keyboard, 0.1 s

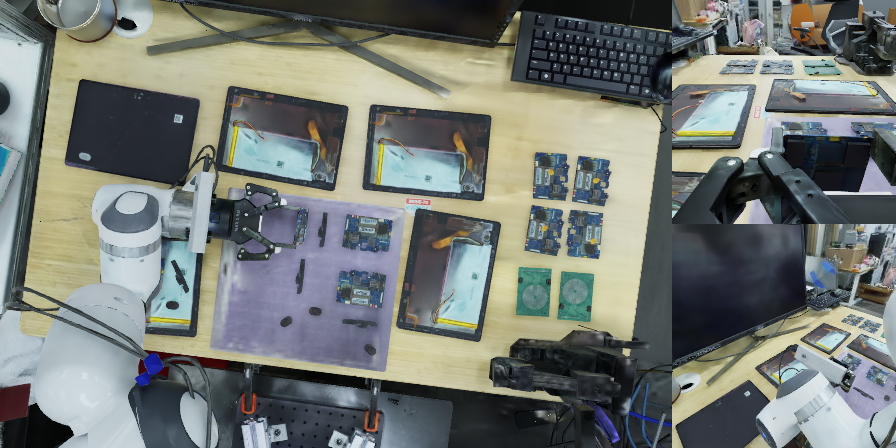R -72 1013 -14, 99 10 -12, -12 0 -99, 65. Camera 1103, 0 100 -1, 100 0 0

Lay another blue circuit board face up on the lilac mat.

> a6 r2 x20
